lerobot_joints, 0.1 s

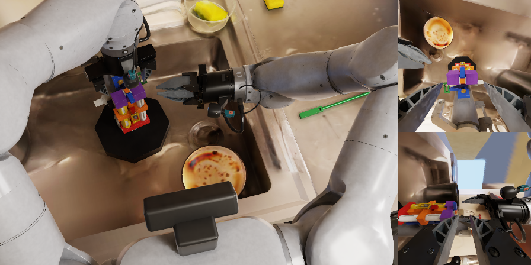R joints 23 -54 -67 -97 -16 -26 -63, 410 -1 351, 12 99 4, 1 -4 100, 20. L joints -49 -81 55 -86 -39 -33 -61, 442 76 352, 3 5 -100, -25 97 4, 80. Camera -71 19 1115, 43 -9 -90, -21 -98 0
{"right_j1.pos": 22.9, "right_j2.pos": -53.8, "right_j3.pos": -67.1, "right_j4.pos": -97.1, "right_j5.pos": -15.9, "right_j6.pos": -26.3, "right_j7.pos": -63.2, "right_grip.pos": 25, "left_j1.pos": -49.0, "left_j2.pos": -81.2, "left_j3.pos": 54.8, "left_j4.pos": -85.5, "left_j5.pos": -38.6, "left_j6.pos": -33.1, "left_j7.pos": -60.9, "left_grip.pos": 97}

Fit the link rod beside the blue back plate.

{"right_j1.pos": 28.4, "right_j2.pos": -51.2, "right_j3.pos": -68.6, "right_j4.pos": -99.3, "right_j5.pos": -16.1, "right_j6.pos": -29.0, "right_j7.pos": -62.2, "right_grip.pos": 33, "left_j1.pos": -51.6, "left_j2.pos": -80.9, "left_j3.pos": 53.8, "left_j4.pos": -83.3, "left_j5.pos": -41.6, "left_j6.pos": -35.0, "left_j7.pos": -64.7, "left_grip.pos": 99}
